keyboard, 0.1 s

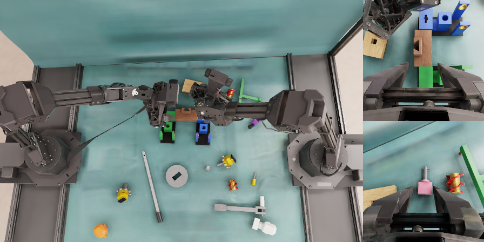R 114 1018 421, 28 71 65, 90 4 -43, 36. L -39 966 322, 60 80 -4, -6 -1 -100, 53. Camera 1039, -1 96 28, 100 1 0

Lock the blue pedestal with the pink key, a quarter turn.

R> x1
